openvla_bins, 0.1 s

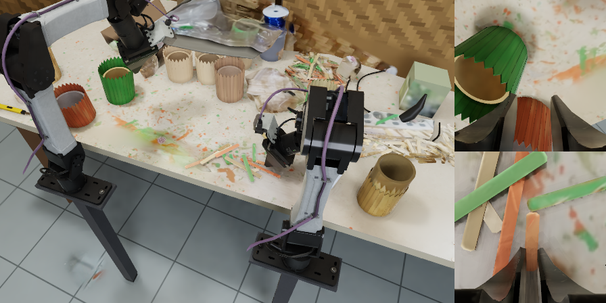R 118 28 1037, -69 25 68, 32 -74 59, 9. L -268 -252 1049, 17 36 92, 35 85 -40, 26. Camera 852, 0 -62 -79

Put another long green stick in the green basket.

129 121 124 135 129 127 0 138 133 127 129 128 120 77
